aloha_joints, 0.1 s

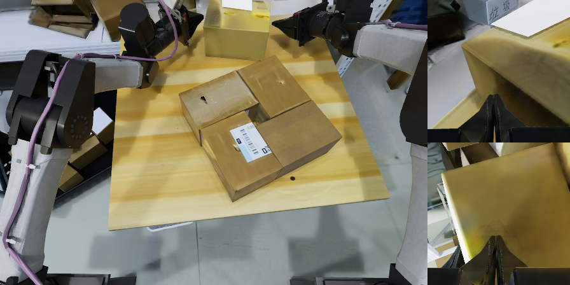R joints 3 142 107 6 -28 78, 637 -164 82, 75 51 -41, -36 -21 -91, 0. L joints -16 155 110 53 29 1, 654 45 85, 71 -69 11, -69 -72 -9, 0. Camera 57 -1 548, 44 1 -90, 1 -100 0
[-0.273, 2.708, 1.912, 0.921, 0.499, 0.026, 0.00, 0.056, 2.478, 1.876, 0.112, -0.484, 1.357, 0.00]

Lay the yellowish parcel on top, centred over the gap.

[-0.298, 2.728, 1.924, 0.934, 0.487, 0.041, 0.00, 0.085, 2.486, 1.891, 0.140, -0.472, 1.380, 0.00]
